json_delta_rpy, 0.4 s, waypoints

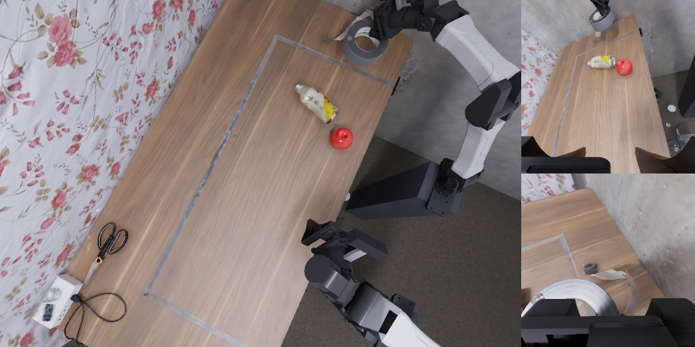R 446 -580 158, 62 -32 -72, -43 -90 2, 29. L 376 83 230, 28 -76 -59, -91 -1 -42, 72. Camera 519 143 987, 8 -16 -98, -91 -43 0

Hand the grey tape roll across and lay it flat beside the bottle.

{"right": {"position": {"x": 8.4, "y": 56.2, "z": -74.4}, "rotation": {"roll": 3.9, "pitch": 5.0, "yaw": -4.2}, "grip": 0.23}, "left": {"rotation": {"roll": -0.1, "pitch": 0.0, "yaw": -0.1}, "grip": 0.98}}
